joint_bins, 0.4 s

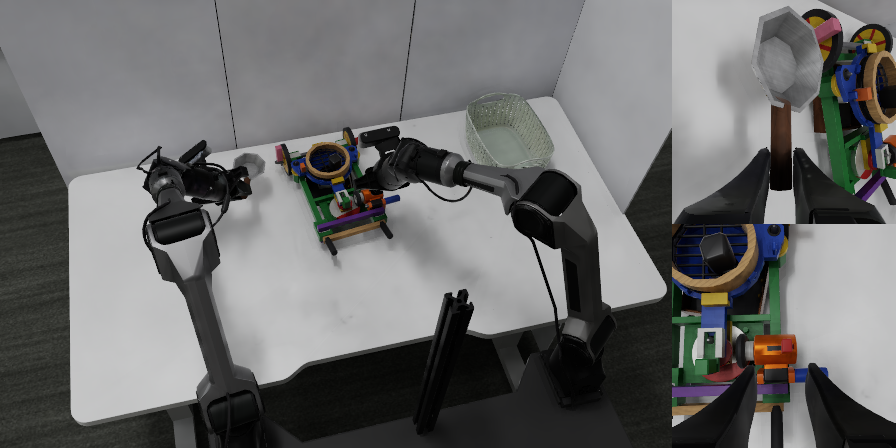R joints 40 114 -88 -25 44 46, 420 -49 135, 51 5 -86, 11 -99 0, 32. L joints 12 126 -92 -53 57 37, 490 230 91, 29 -63 -72, -8 -77 64, 14. Camera -433 230 1231, 57 -12 -81, -21 -98 0

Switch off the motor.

128 128 128 128 128 128 83 127 142 125 127 128 128 0
